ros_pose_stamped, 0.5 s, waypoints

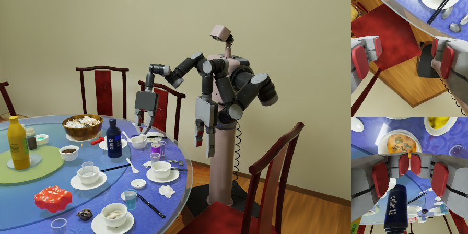R 544 -48 94, 26 32 -91, -66 75 7, 12. L 344 424 169, 1 -1 -100, 3 -100 1, 106. Camera 951 1677 850, -32 -88 -34, -94 34 0
right_pose: {position: {x: 0.5438, y: -0.0482, z: 0.0940}, orientation: {x: -0.339, y: 0.917, z: 0.105, w: 0.183}}
right_gripper: {position: 0.0115}
left_pose: {position: {x: 0.3439, y: 0.4243, z: 0.1686}, orientation: {x: 1.000, y: 0.015, z: 0.006, w: 0.003}}
left_gripper: {position: 0.1060}

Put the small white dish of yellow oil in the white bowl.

right_pose: {position: {x: 0.4666, y: -0.0327, z: 0.0912}, orientation: {x: -0.518, y: 0.837, z: 0.100, w: 0.144}}
right_gripper: {position: 0.0127}
left_pose: {position: {x: 0.3440, y: 0.4245, z: 0.1687}, orientation: {x: 1.000, y: 0.016, z: 0.006, w: 0.003}}
